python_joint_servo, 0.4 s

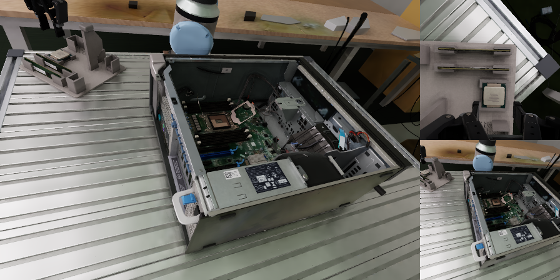R joints -22 -92 129 -128 -89 -248, -25 -422 101, 0 0 -100, -71 -71 0, 50. Camera 747 -278 470, -58 36 -73, 32 93 20
arm.servo_j([-0.386, -1.612, 2.254, -2.239, -1.560, -4.329])
arm.gripper.move(0.050)

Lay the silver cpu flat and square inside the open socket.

arm.servo_j([-0.389, -1.608, 2.256, -2.243, -1.559, -4.331])
